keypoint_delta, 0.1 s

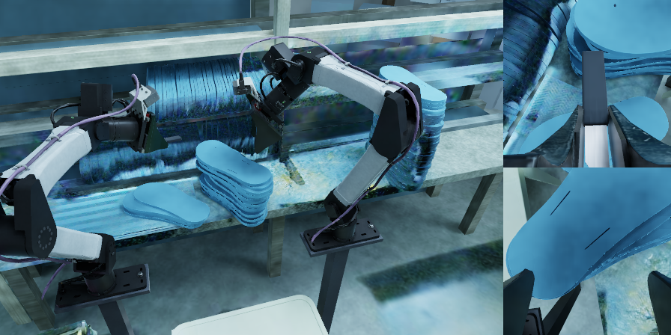R 11 533 816, -71 70 -13, -9 9 99, 85. L -232 534 807, 69 38 62, 67 1 -75, 17. Camera 780, 0 61 79, 100 0 0

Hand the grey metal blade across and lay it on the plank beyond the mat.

R506496484489506519515503529 L478512485483517509505518483
